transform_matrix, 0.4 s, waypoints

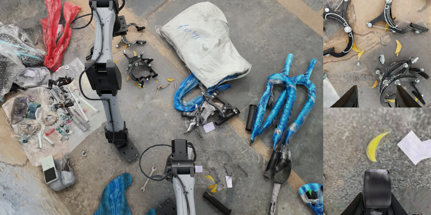R 124 -38 80, 0 -1 -100, 61 -80 0, 24. L 244 564 202, 5 15 -99, 94 -35 0, 39. Camera 67 -7 1068, 16 22 -96, 81 -59 0
right matrix: 0.795 0.606 0.001 0.124 0.606 -0.795 -0.005 -0.038 -0.003 0.005 -1.000 0.080; gripper: 0.024
left matrix: 0.342 0.938 0.050 0.244 0.927 -0.346 0.147 0.564 0.155 -0.004 -0.988 0.202; gripper: 0.039

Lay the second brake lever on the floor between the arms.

right matrix: 0.495 0.869 -0.007 0.112 0.869 -0.495 -0.009 -0.047 -0.011 -0.001 -1.000 0.049; gripper: 0.000
left matrix: 0.342 0.938 0.050 0.245 0.927 -0.346 0.147 0.564 0.155 -0.004 -0.988 0.202; gripper: 0.040
